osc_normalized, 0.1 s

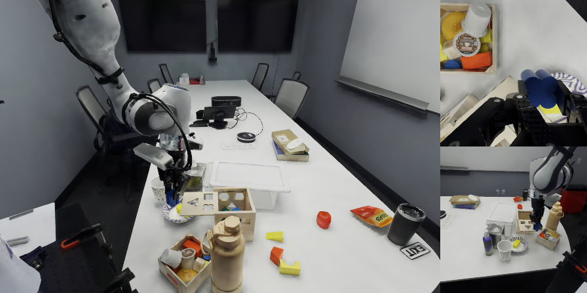R 428 30 204, -17 -1 -99, -12 99 1, 36. Camera 156 -482 666, 62 64 -46, 72 -69 0

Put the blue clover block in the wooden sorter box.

[0.078, -0.044, 0.011, 0.001, 0.006, -0.001, 0.99]
